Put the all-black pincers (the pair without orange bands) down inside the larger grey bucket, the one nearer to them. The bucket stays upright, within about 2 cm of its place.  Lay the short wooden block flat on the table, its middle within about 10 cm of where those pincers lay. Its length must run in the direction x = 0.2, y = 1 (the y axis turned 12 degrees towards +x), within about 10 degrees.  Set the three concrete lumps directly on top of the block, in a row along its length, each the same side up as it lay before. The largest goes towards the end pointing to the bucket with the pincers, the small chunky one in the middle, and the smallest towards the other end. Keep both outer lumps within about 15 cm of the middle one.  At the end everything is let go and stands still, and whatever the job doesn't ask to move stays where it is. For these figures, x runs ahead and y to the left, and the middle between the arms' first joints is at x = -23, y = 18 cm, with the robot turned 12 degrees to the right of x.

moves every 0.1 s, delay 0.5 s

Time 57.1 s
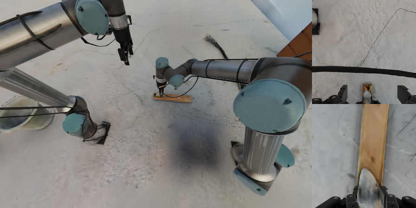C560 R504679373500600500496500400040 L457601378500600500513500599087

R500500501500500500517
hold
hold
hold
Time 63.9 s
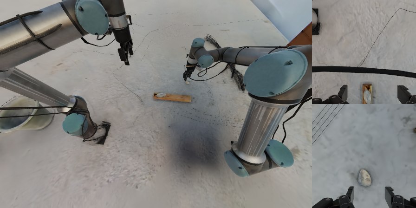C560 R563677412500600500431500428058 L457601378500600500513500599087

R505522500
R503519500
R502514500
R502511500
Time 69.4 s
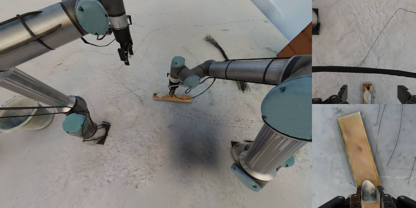C560 R526677370500600500460500408029 L457601378500600500513500599087

R501504500499500500527
R501503500499500501527
R501502500500500500523
R501502500500500500509
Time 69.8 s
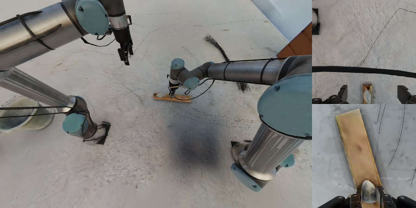C560 R526679370500600500460500408029 L457601378500600500513500599087

hold
hold
hold
hold
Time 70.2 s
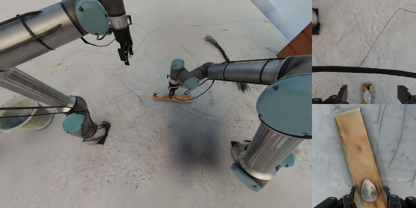C560 R526680370500600500460500408057 L457601378500600500513500599087

hold
hold
hold
R500491501
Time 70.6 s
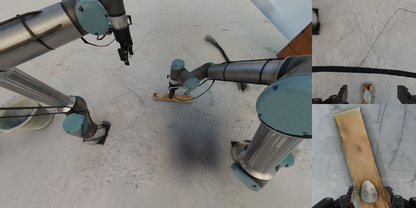C560 R526680370500600500460500408057 L457601378500600500513500599087

R501482502
R505470506
R510460511
R516457516
R520456520
R517466517
R512476512
R507486507
R503492504
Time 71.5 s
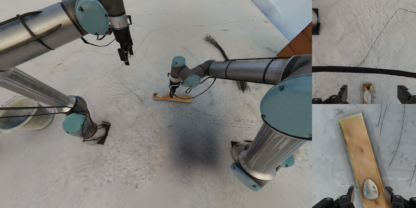C560 R528674371500600500460500408057 L457601378500600500513500599087

R501496502
hold
hold
R499502499
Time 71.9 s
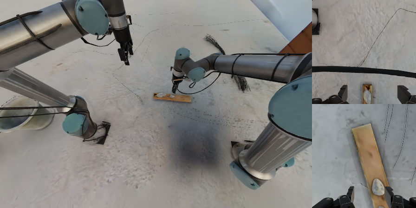C560 R532666375500600500460500408057 L457601378500600500513500599087

R499502499
R499502499
R499502499
R499502498
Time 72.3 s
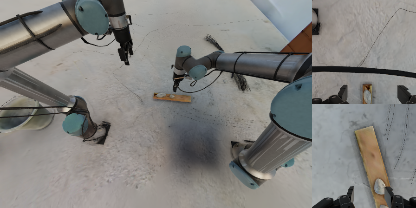C560 R532665376500600500460500408057 L457601378500600500513500599087

R499502498
R500502499
hold
hold
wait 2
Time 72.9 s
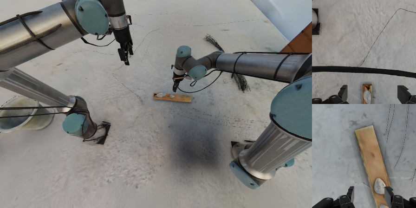C560 R532665376500600500460500408057 L457601378500600500513500599087

hold
R507500507500502500500
R525502523500509500500
R554504546500518500500
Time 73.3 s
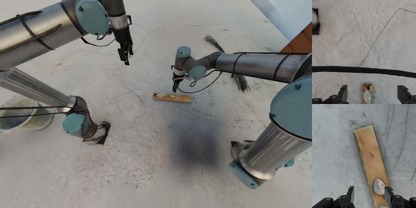C560 R532666375500600500460500408057 L457601378500600500513500599087

R590508570500530500500
R580507562500526500500
R610509574500534500500
R585507555500526500500
R618509564500535500500
R593507548500527500500
R628510555501536500500
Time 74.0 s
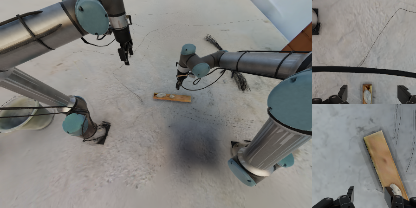C560 R546667387500600500446500416057 L457601378500600500513500599087

R601507541501528500500
R634510543501536500500
R605508530500528500500
R633510528500535500500
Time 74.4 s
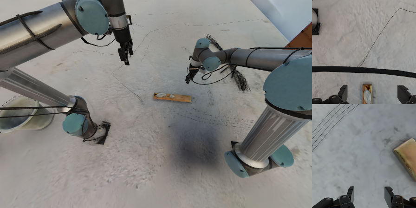C560 R573669402500600499425500434057 L457601378500600500513500599087

R603508519500527500500
R624510516500532500500
R632510509500533500500
R607508505500527500500
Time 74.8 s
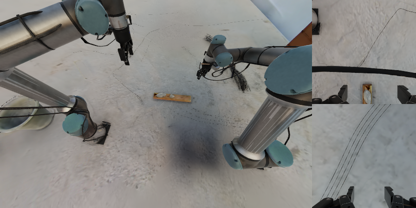C560 R598671411500600500411500454057 L457601378500600500513500599087

R602508501500526500500
R579506498500520500500
R555504498500514500500
R535503498500509500500
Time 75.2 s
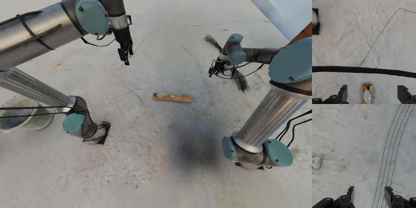C560 R626673416500600500403500477057 L457601378500600500513500599087

R519501499500505500500
R509500500
R505500500
R502500500
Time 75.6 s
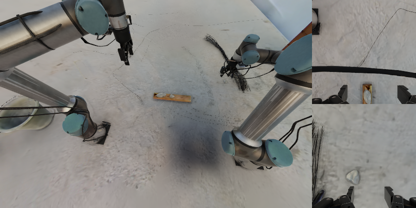C560 R649675416500600500400500497057 L457601378500600500513500599087

hold
hold
hold
hold
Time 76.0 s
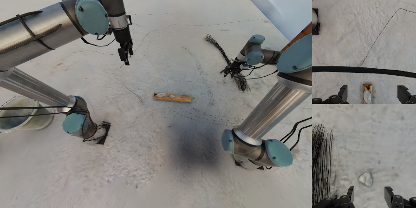C560 R653675415500600500400500501057 L457601378500600500513500599087

R500505498500497500500
R501511496500494500500
R502517494500491500500
R502518493500491500500
R502520494500493500500
R502521495500495500500
R501523496500496500500
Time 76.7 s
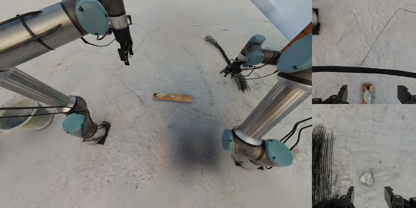C560 R654676415500600500400500501057 L457601378500600500513500599087

R501524496
R501521497
R500518497
R500516498
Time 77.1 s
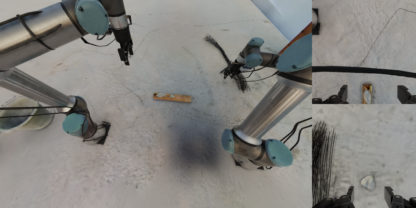C560 R654680414500600500400500494057 L457601378500600500513500599087

R500513498
R500510499
R500505499500499500460
R500501499500499500460
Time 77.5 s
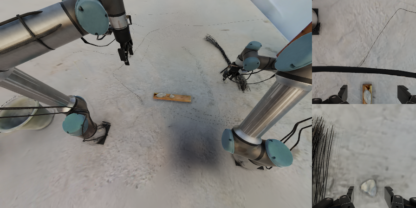C560 R655685413500600500400500492057 L457601378500600500513500599087

R500497499500499500460
R499495499
R499493499500500500460
R499492499500500500469
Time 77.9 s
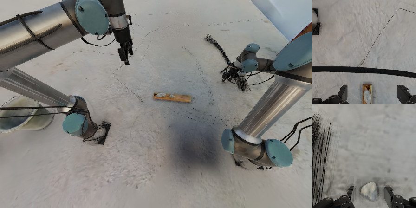C560 R655688413500600500400500492057 L457601378500600500513500599087

R497485500500500500471
R495477500500500500471
R485469500500500500471
R476463499
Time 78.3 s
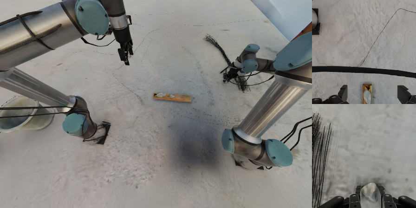C560 R655688413500600500400500491030 L457601378500600500513500599087

R469460499
R465459498
R472468498
R480477499
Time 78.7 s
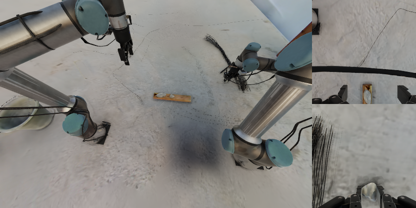C560 R654684413500600500400500492030 L457601378500600500513500599087

R488486499
R493492500
R496496500
R498497500
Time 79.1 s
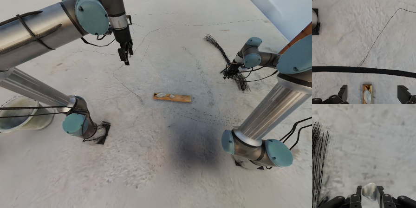C560 R647675413500600500400500492030 L457601378500600500513500599087

R498498500
hold
hold
hold
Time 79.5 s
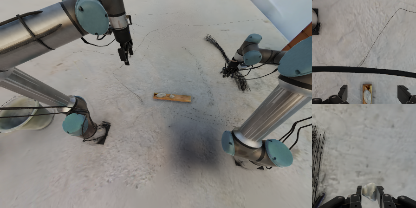C560 R645672412500600500400500492030 L457601378500600500513500599087

hold
hold
R492501499500498500490
R467501496500493500490
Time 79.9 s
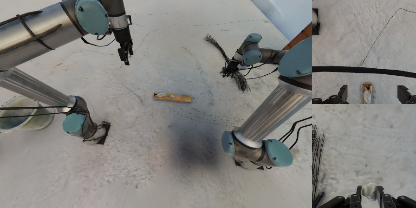C560 R644672412500600500400500491030 L457601378500600500513500599087

R430502490500485500490
R389502480500477500490
R352503465500468500490
R375502468500473500490
R359503452500469500490
R397502461500477500490
R379503444500472500490
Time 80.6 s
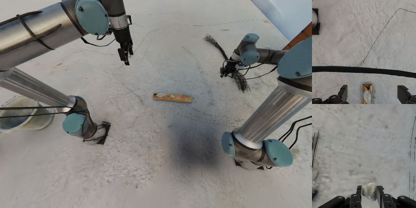C560 R630672411500600500402500481030 L457601378500600500513500599087

R409502455500478500490
R392503437500473500490
R385503422500469500490
R407503434500475500490
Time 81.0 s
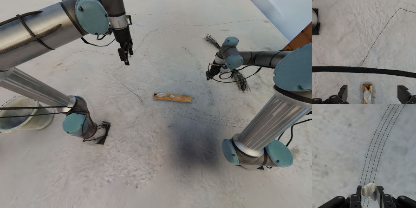C560 R598672402500600500409500458030 L457601378500600500513500599087

R408503426500474500490
R420502429500477500490
R436502439500480500490
R456502456500486500490
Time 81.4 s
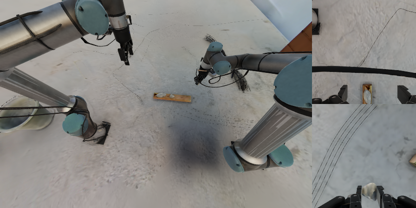C560 R575673391500600500418500442030 L457601378500600500513500599087

R474501472500491500490
R486501485500495500490
R493501493
R497501496
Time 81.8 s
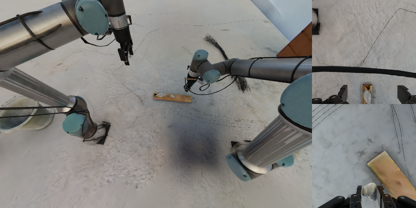C560 R553673375500600500432500427030 L457601378500600500513500599087

R499501498
hold
hold
hold
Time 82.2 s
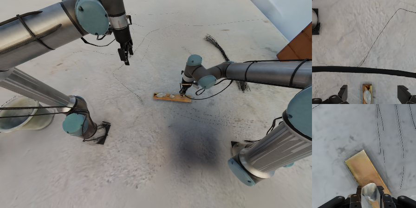C560 R547673368500600500438500422030 L457601378500600500513500599087

hold
hold
R500505501
R501511501
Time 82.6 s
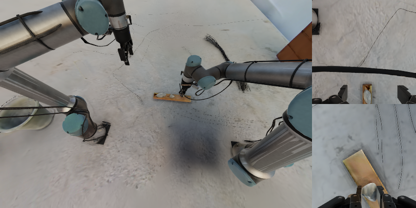C560 R546674368500600500438500421030 L457601378500600500513500599087

R501517500499501500490
R501518500
R501518500
R500516500
R500513500
R500510500
R501507500500500499527
R501505500500500499527
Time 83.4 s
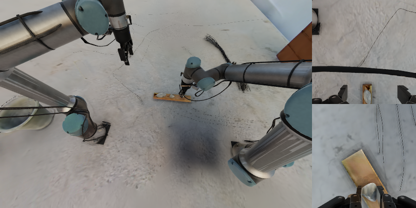C560 R546677368500600500438500421030 L457601378500600500513500599087

R501503500500500499527
R500503500500500500527
R500502500500500500522
R500502500500501500508
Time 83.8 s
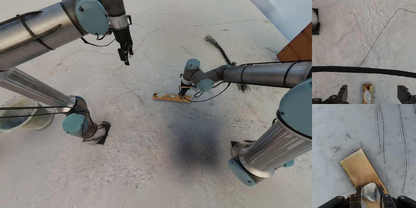C560 R546679368500600500438500422030 L457601378500600500513500599087

hold
hold
hold
hold
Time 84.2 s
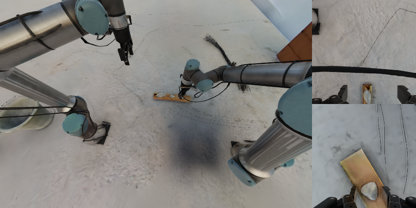C560 R547680368500600500438500422057 L457601378500600500513500599087

hold
hold
hold
R500487499
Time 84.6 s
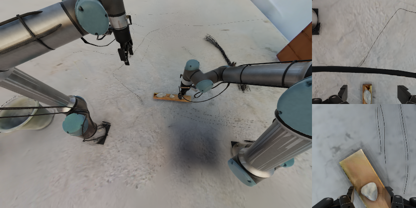C560 R547681368500600500437500422057 L457601378500600500513500599087

R500475499
R503457496
R505441495
R510429488
R515422483
R520424477
R524429473
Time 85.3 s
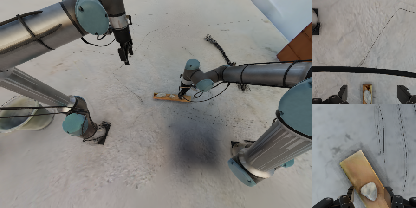C560 R547677367500600500437500422057 L457601378500600500513500599087

R519448478
R514465484
R508480491
R505490495
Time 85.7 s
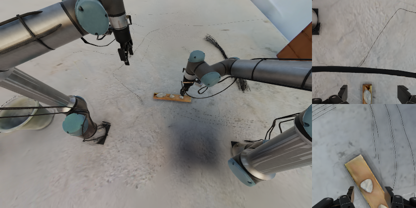C560 R549661364500600500437500422057 L457601378500600500513500599087

R503495498
R502498499
hold
hold
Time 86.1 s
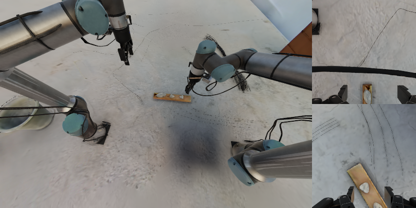C560 R553649359500600500437500422057 L457601378500600500513500599087

hold
hold
hold
hold
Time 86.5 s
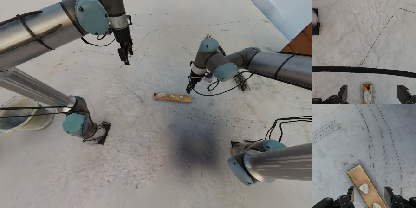C560 R554648358500600500437500422057 L457601378500600500513500599087

hold
hold
hold
hold
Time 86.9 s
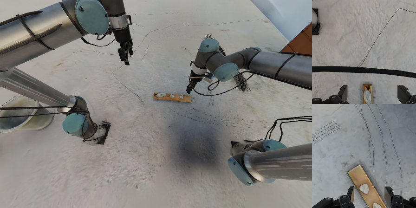C560 R554648358500600500437500422057 L457601378500600500513500599087

hold
hold
hold
hold
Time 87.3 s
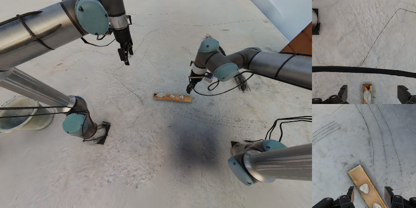C560 R554648359500600500437500422057 L457601378500600500513500599087

hold
